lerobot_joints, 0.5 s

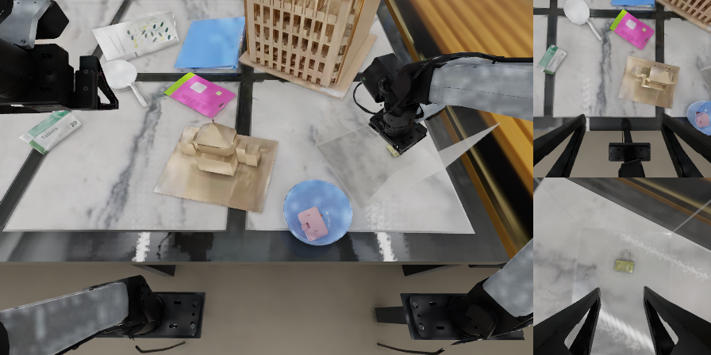R joints 22 111 82 -54 29 78, 387 -243 83, 28 -41 -87, -85 -53 -3, 58. L joints 14 77 98 -85 6 10, 270 357 306, 45 -1 -89, 3 -100 2, 98. Camera 2 77 556, 50 0 -87, 0 -100 0
{"right_j1.pos": 21.6, "right_j2.pos": 110.7, "right_j3.pos": 81.6, "right_j4.pos": -53.7, "right_j5.pos": 28.9, "right_j6.pos": 78.4, "right_grip.pos": 59, "left_j1.pos": 13.9, "left_j2.pos": 76.8, "left_j3.pos": 97.6, "left_j4.pos": -84.7, "left_j5.pos": 6.5, "left_j6.pos": 10.3, "left_grip.pos": 100}

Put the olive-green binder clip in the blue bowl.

{"right_j1.pos": 19.7, "right_j2.pos": 112.9, "right_j3.pos": 79.2, "right_j4.pos": -49.9, "right_j5.pos": 29.0, "right_j6.pos": 74.9, "right_grip.pos": 59, "left_j1.pos": 13.9, "left_j2.pos": 76.8, "left_j3.pos": 97.6, "left_j4.pos": -84.7, "left_j5.pos": 6.5, "left_j6.pos": 10.3, "left_grip.pos": 100}
